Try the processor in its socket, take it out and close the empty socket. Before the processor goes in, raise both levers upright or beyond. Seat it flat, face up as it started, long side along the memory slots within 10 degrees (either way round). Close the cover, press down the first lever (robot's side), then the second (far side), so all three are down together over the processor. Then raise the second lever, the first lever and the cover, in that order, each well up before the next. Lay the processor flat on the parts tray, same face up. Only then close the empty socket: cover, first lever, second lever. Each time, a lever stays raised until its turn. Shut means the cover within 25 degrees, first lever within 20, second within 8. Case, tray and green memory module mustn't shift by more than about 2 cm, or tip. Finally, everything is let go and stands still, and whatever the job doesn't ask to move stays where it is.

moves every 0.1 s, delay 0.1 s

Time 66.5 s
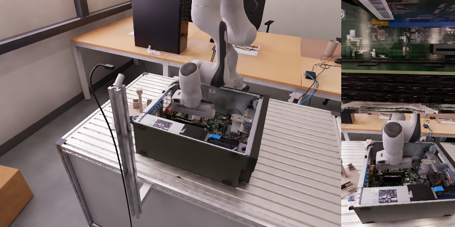C536 R531669465515598515410507543066e550518506

R503504500503500497500
R503507501503500497500
R502506501503500497500
R501504500502500498500
R500502500
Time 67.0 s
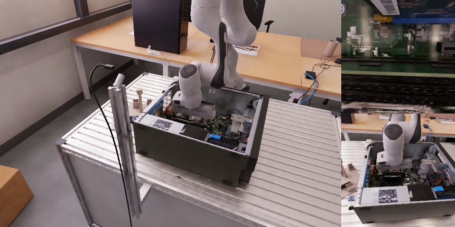C536 R532670465517597517410508543066e549519505

hold
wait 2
R502500499
R504500499
R505500498
R507500497
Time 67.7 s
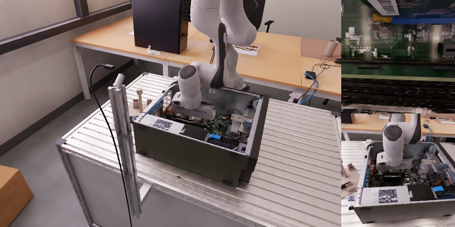C536 R532670465517597517410509543066e549520505

R508500497
R509500496
R507500497
R506499497
R505499498
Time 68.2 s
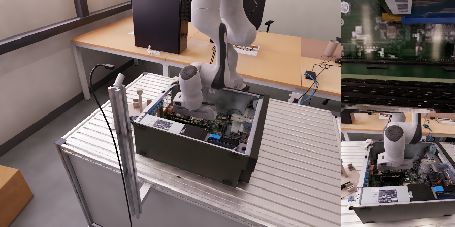C536 R534670464518597517410509543066e549520505

R504499498
R504499498
R504499498
R504499498
R504499498
R504499498
R504499498
R503499499
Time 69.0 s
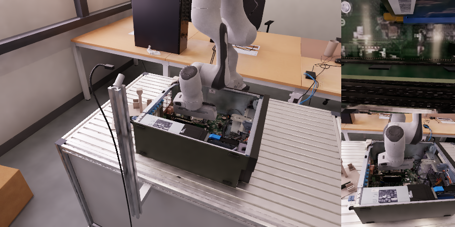C536 R534670464518597518410509543066e549520504

R503499499
R503499499
R503499499
R503499499
R503499499
R503498499
R503496499
R504495498
R504493498
R504491498
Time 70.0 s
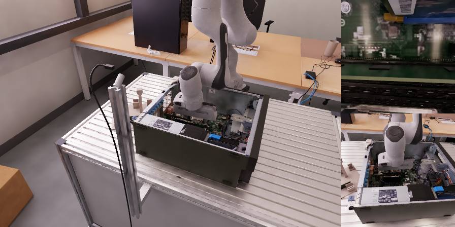C536 R534670464518597518410509543066e550520504

R505489498
R505487498
R506486498
R507485498
R507485498
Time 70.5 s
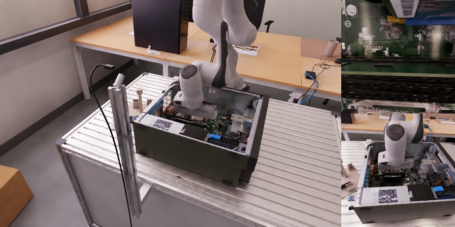C536 R534668464519596519410509544066e551518505

R508485498
R509485498
R509486499
R510486499
R511487500
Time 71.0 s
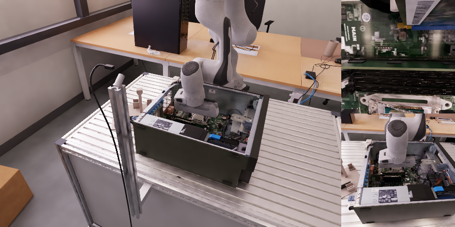C536 R535665463518597519410509544067e554516507

R510487502498500502500
R506487504498500503500
R504486506497501504500
R504485506495501506500
R505485505493501507500
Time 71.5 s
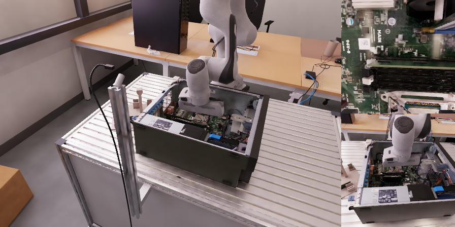C536 R540661460517597518410508542067e557514509

R507485503490501510500
R508485502488501512500
R511486501487501513500
R513488500487500513500
R518491498490500510480
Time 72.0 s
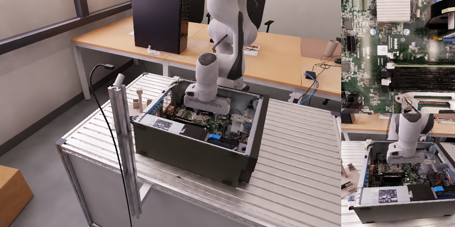C536 R545658457507600507410504543067e563512512

R521495497494500507480
R513497510496500504484
R505499523497500503500
R502499535499498502488
R504498541501497501500
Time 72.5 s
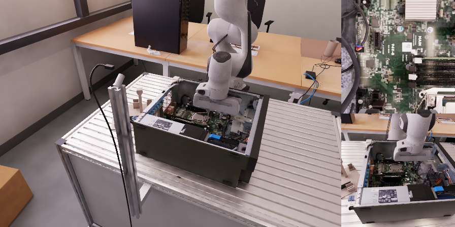C536 R553658457502600503409501542031e567511512

R509497541503494500500
R511497538503493500500
R509496531502494500500
R504502524502495500500
R499507517502496500500
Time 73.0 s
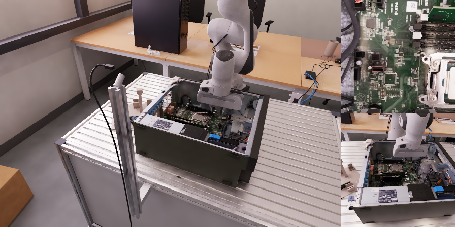C536 R559659467503600508408500538028e570509515

R497511513502497500500
R495510510
R495512508
R495512505
R496513502499499500500
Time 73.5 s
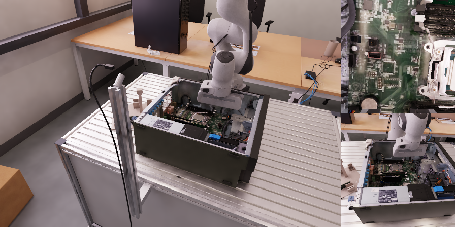C536 R559661471503599511407499536028e568510514

R496513501
R497514500
R497513500499499500500
R497510500
R496508500
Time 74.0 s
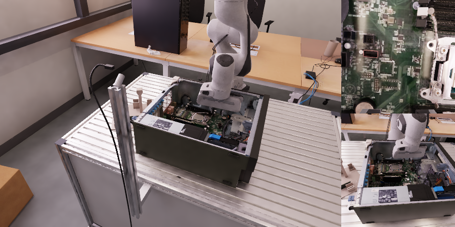C536 R559664471503599512406499535028e566512511

R496505500
R496504500
R496503501
R496503501
R497503501
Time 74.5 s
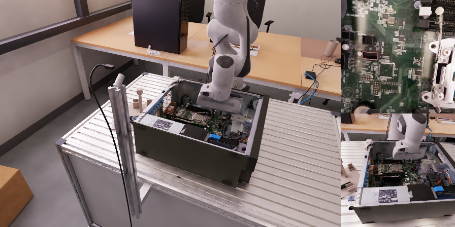C536 R559665471503599512406498534028e565512509

R498502502
R499501502
hold
hold
R499499501
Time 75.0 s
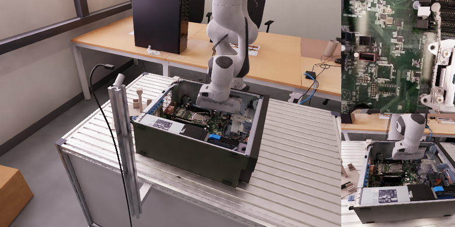C536 R559666471503599511406499534028e564513508

R499499502
R499499501
hold
hold
hold
hold
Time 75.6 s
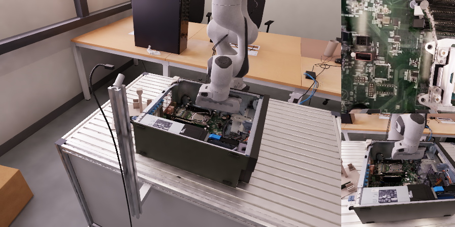C536 R558666471503599511406499534028e564513508

R501502500
R501505501
R500508501
R499511502
R499511501
R499509502
R498507502
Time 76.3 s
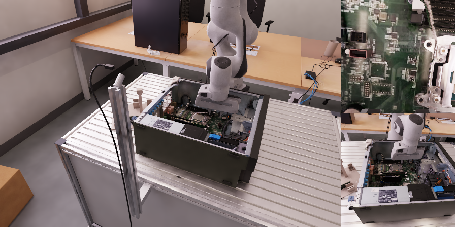C536 R558668472503599510406500534028e563514506

R496505502
R495504502
R497503501
R498503500
R499503500
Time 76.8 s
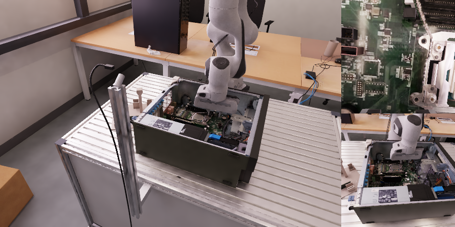C536 R556668473503599510406500534028e562515506

R499503500
R499503500
R499503500
R499503500
R499503500
R498502500
R498502500
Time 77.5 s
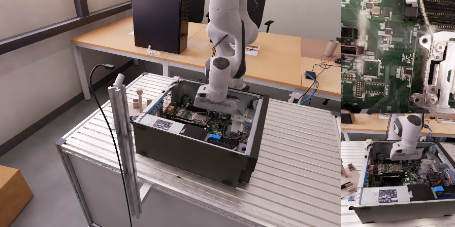C536 R557669473503599510406499534028e562515505

R498501500
R498501500
R498500500
R498500500
R498500500
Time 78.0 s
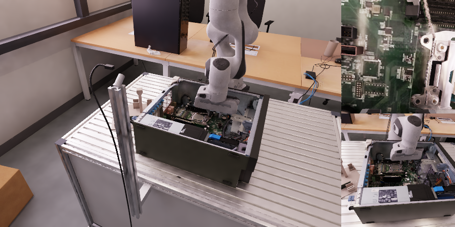C536 R557669473503599511406499534028e562515504

R498500500
R498499500
R497497501500500499500
R497494502
R496491503
R495488504
R494484505
R492481507
R491478508500500500500
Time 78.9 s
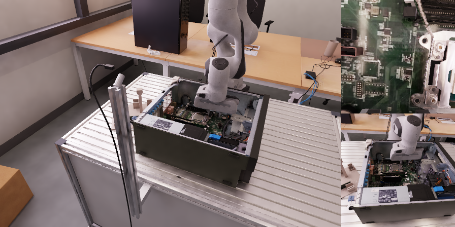C536 R557669473504599511406500535028e561515506

R489477509500501501500
R487476509500502501500
R486477510
R485477511500502501500
R484478512500502501500
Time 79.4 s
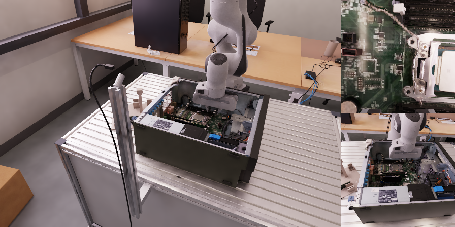C536 R555664474505599510408501538028e564511513

R482479512500503501500
R482481513
R481482514500501500500
R480484514
R480486515500500499500
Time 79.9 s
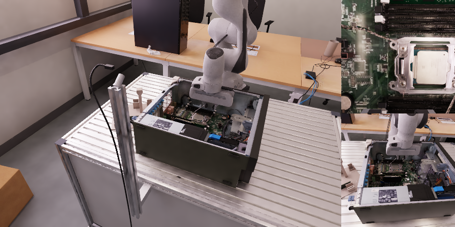C536 R550658475505599510409500542027e568508519

R483487515
R484488514
R484488513499499500500
R483490512
R485492512
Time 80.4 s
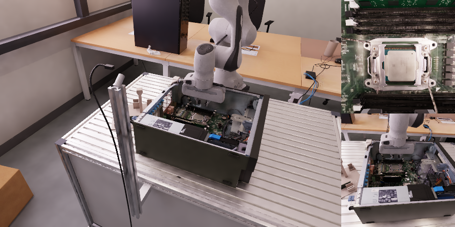C536 R541656479506599509410501544027e569507523

R488494511500498499500
R491495509
R495495506500497499500
R501495501500497499500
R506494498
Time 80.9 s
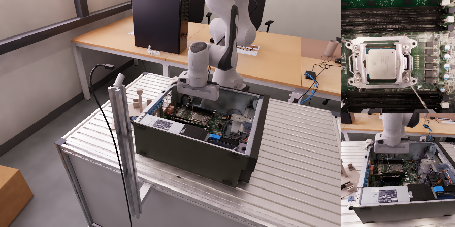C536 R536655482506599509410502544027e568507524

R509494495
R511493494
R512493493
R512493494
R511493495
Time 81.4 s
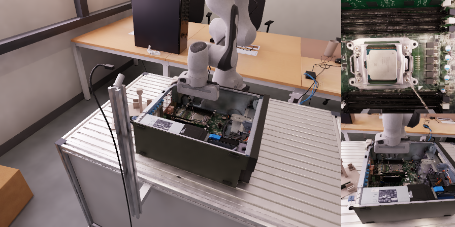C536 R536655481507599509410502544027e568507524

R510493496
R509493497
R509493497
R507494498
R505496499
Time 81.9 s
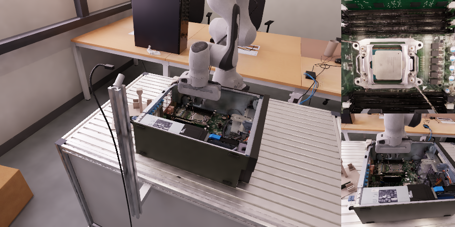C536 R537655481507599509410503544027e569507525

R503498501
R502500503
R501501503
R500501503
R500501501
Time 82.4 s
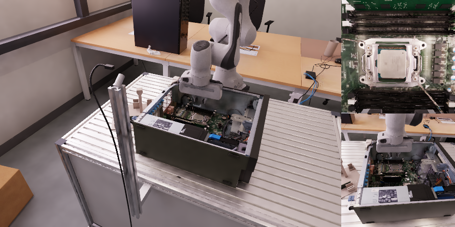C536 R539653480507599509409503542027e571506526

hold
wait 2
R498507492495498505500
R498513484489496508500
R498517479488490509516
R500521478490485506516
